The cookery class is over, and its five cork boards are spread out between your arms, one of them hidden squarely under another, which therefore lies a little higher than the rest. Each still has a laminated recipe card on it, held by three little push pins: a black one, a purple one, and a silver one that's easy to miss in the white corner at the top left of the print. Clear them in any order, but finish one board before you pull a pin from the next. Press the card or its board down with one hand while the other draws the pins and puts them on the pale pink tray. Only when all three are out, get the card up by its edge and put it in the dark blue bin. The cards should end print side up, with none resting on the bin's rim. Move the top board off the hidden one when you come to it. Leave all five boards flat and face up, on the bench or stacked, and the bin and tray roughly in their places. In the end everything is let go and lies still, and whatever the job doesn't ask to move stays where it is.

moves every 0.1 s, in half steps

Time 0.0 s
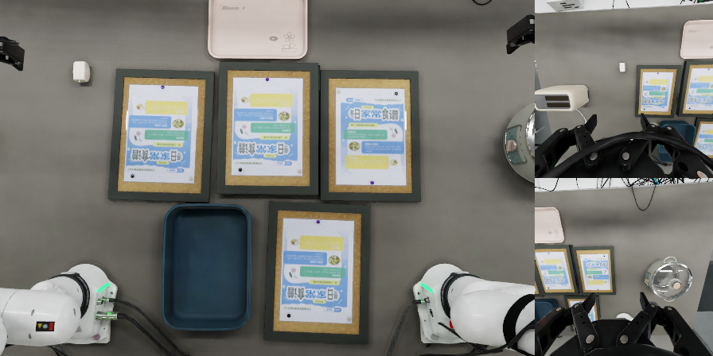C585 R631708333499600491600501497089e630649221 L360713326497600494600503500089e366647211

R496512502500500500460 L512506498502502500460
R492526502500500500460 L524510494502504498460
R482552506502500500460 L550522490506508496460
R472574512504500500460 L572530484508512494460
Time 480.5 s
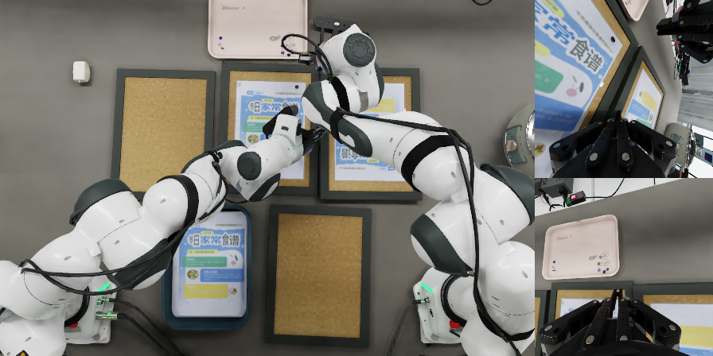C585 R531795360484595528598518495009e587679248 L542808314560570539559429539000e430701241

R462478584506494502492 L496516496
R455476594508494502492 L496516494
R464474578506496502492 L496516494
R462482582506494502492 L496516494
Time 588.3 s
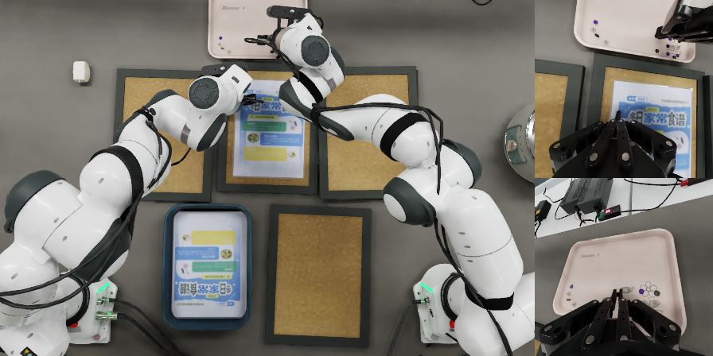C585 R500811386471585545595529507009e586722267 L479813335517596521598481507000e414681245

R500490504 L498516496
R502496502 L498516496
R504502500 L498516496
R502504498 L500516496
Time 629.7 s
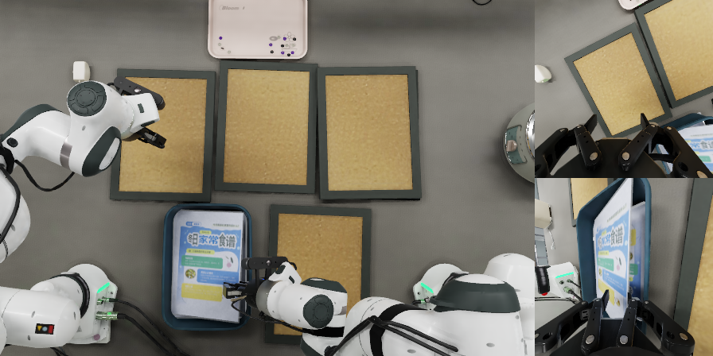C585 R474795202442581502581558500040e580662199 L417776302500600500591500458089e375647210

R542460492
R550454490
R556450490
R556454490498496496500
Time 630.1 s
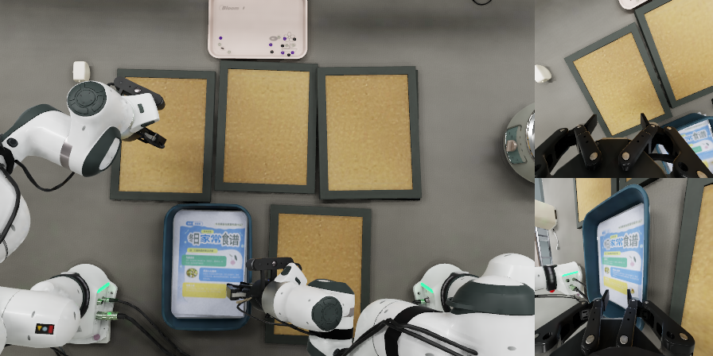C585 R476790202441581502581559500040e585659199 L417776302500600500591500458089e375647210

R552458492498496494500
R544472492498496494500
R536482492498496494500
R530492492498496496500
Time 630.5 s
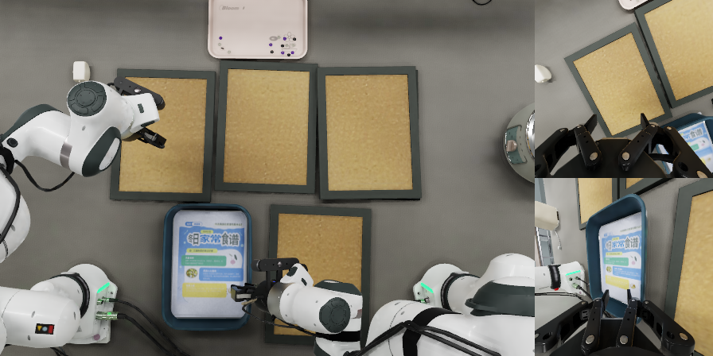C585 R480785202441581501581559500040e591655200 L417776302500600500591500458089e375647210

R526498492
R524498492
R522496490
R520494492
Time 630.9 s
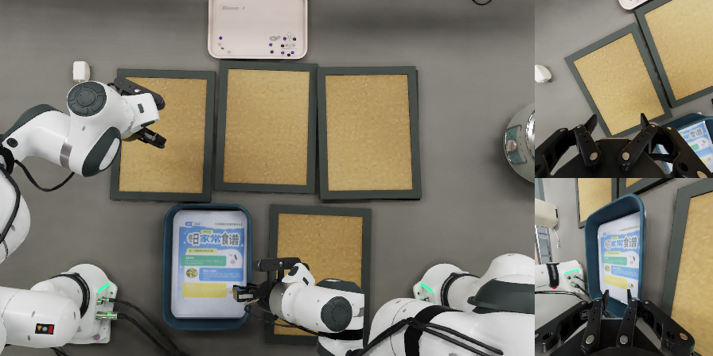C585 R481785201442581500581558501040e591655200 L417776302500600500591500458089e375647210

R514494494
R510494496
R504496498
hold
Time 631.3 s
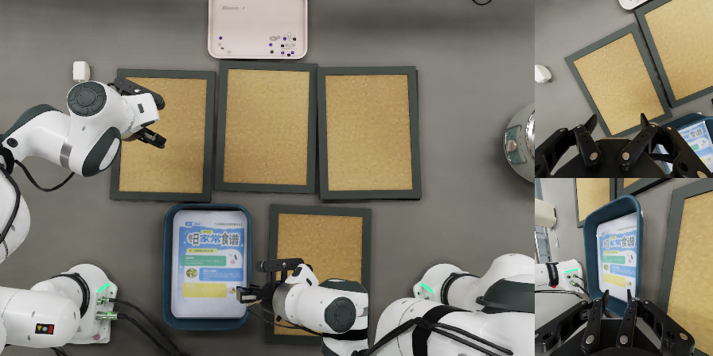C585 R483784201443582500582557501040e594654201 L417776302500600500591500458089e375647210

hold
R496504500
R496504500
R496504500
R496504500
R496504500
R496504500
R496504500
R500492500500500494540
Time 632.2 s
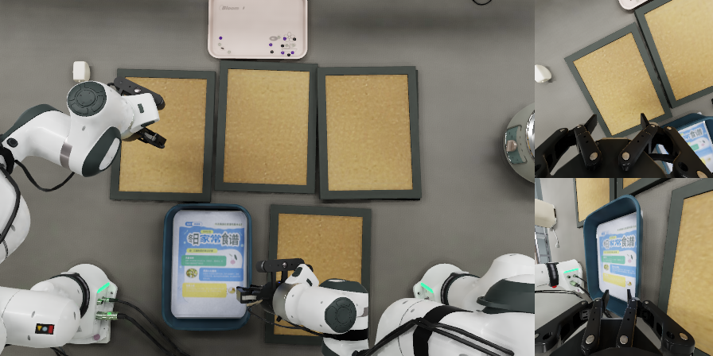C585 R484784201443582500582557501040e594653201 L417776302500600500591500458089e375647210

R506482500500500490540
R516446500500500478540
R528408500500500470534
R538376500500500464521
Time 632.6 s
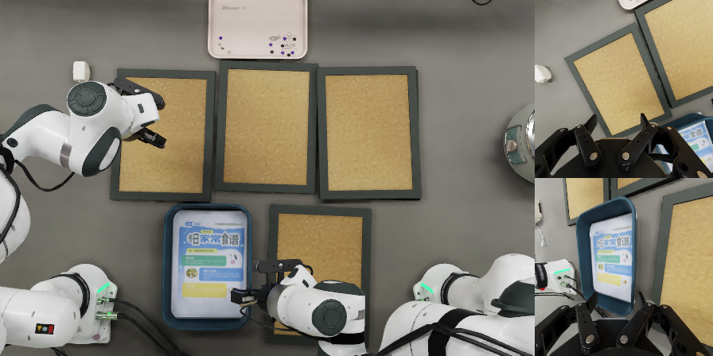C585 R485783200452588499588548501081e598652200 L417776302500600500591500458089e375647210

R546358502502502464508
R542380498500502472500
R532412494498502478500
R516456492498502488500
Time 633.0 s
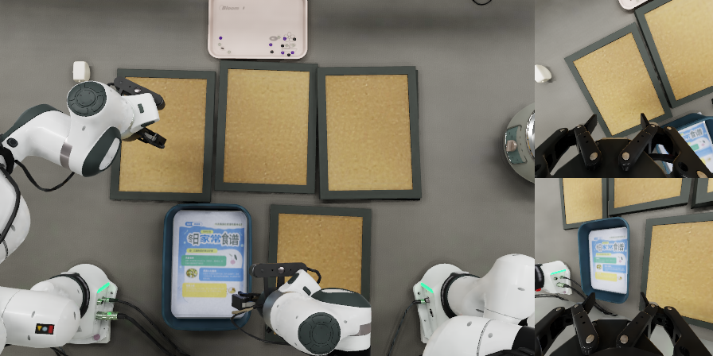C585 R492763202468595501595532501089e616647197 L417776302500600500591500458089e375647210

R504486490496500494500
R496500490
R494502490
R494502490
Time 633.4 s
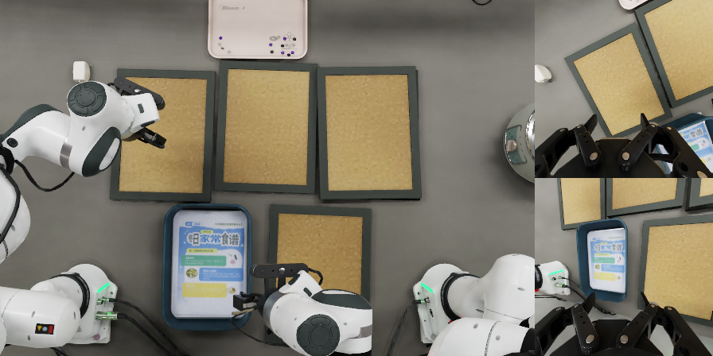C585 R493762202470595501595530501089e618646197 L417776302500600500591500458089e375647210

R492502490
R492502490
R492502494
R492500496
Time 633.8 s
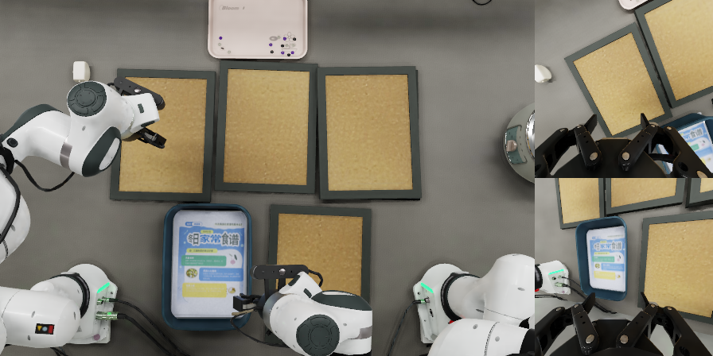C585 R493763200470595500595530500089e617646196 L417776302500600500591500458089e375647210

R494500500
R494500502
hold
hold
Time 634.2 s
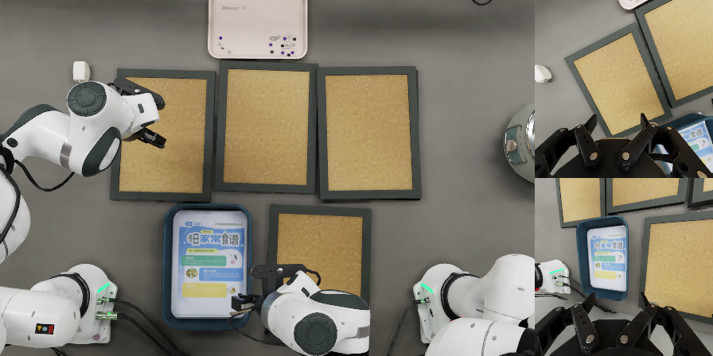C585 R492763201470595500595530500089e616647197 L417776302500600500591500458089e375647210

hold
hold
hold
hold
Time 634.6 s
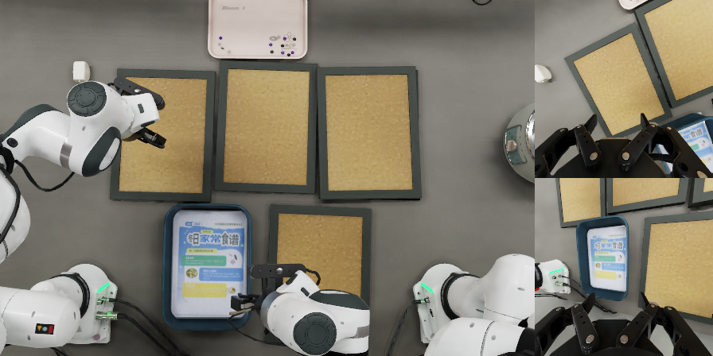C585 R492763201470595500595530501089e616647197 L417776302500600500591500458089e375647210

hold
hold
hold
hold
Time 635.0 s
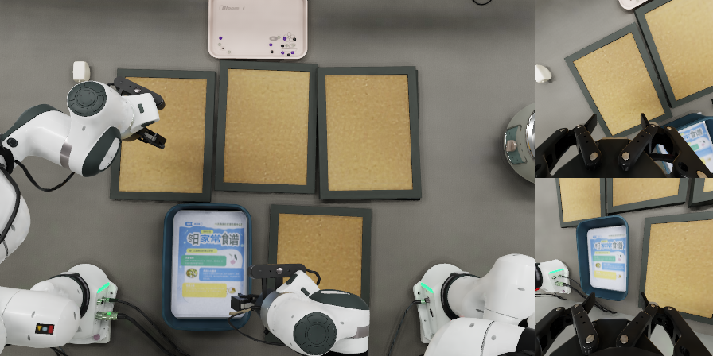C585 R492763201470595500595530501089e616647197 L417776302500600500591500458089e375647210

hold
hold
hold
hold
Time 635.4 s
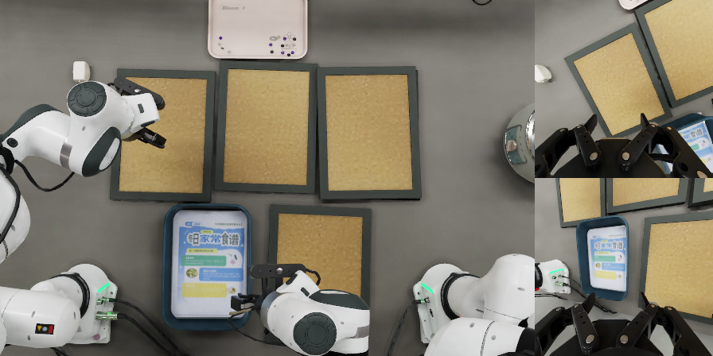C585 R492763201470595500595530501089e616647197 L417776302500600500591500458089e375647210

done
